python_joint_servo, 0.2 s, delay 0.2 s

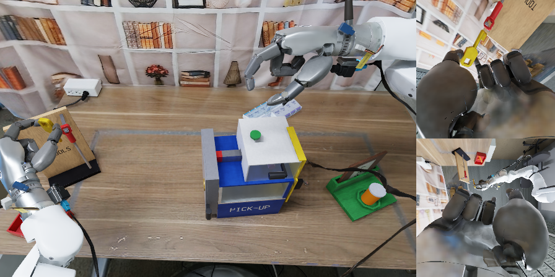R joints 22 -49 -77 -74 52 59 59, 458 -27 478, -47 59 -66, -52 -79 -33, 32, tips -56 -136 238, -53 -176 237, -21 -135 138, -1 -137 134, 13 -143 127. L joints 83 31 -11 -138 -2 33 47, 508 430 335, 95 -21 -23, 22 98 0, 25, tips -63 148 217, -63 184 218, -33 154 123, -15 157 118, 1 164 112. Camera 107 65 789, 63 0 -78, 0 -100 0
right.servo_j([0.379, -0.850, -1.336, -1.290, 0.914, 1.027, 1.027])
right.gripper.move(0.032)
right.move_thumb(-0.056, -0.136, 0.238)
right.move_index(-0.053, -0.176, 0.237)
right.move_middle(-0.021, -0.135, 0.138)
right.move_ring(-0.001, -0.137, 0.134)
right.move_little(0.013, -0.143, 0.127)
left.servo_j([1.452, 0.541, -0.192, -2.408, -0.040, 0.580, 0.812])
left.gripper.move(0.025)
left.move_thumb(-0.063, 0.148, 0.217)
left.move_index(-0.063, 0.184, 0.218)
left.move_middle(-0.033, 0.154, 0.123)
left.move_ring(-0.015, 0.157, 0.118)
left.move_little(0.001, 0.164, 0.112)

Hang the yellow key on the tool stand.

right.servo_j([0.379, -0.850, -1.337, -1.289, 0.915, 1.028, 1.026])
right.gripper.move(0.034)
left.servo_j([1.351, 0.405, -0.137, -2.323, 0.088, 0.696, 0.888])
left.gripper.move(0.000)
left.move_index(-0.063, 0.184, 0.217)
